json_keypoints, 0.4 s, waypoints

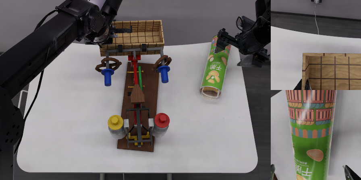R 472 -288 94, 10 32 -94, -29 -90 -34, 86. L 473 98 208, 48 6 -87, 7 -100 -3, 3. Camera 2 0 866, 42 0 -91, 0 -100 0
{"right": {"points": [460.1, -326.6, 207.0, 487.8, -240.3, 112.1, 457.2, -335.5, 76.1]}, "left": {"points": [415.1, 90.8, 312.5, 473.6, 86.6, 207.2, 472.0, 109.5, 207.9]}}

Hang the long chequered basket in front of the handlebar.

{"right": {"points": [460.1, -326.5, 207.2, 487.9, -240.0, 112.3, 457.2, -335.8, 76.2]}, "left": {"points": [415.2, 89.5, 319.5, 475.4, 83.5, 215.4, 474.0, 103.5, 215.4]}}
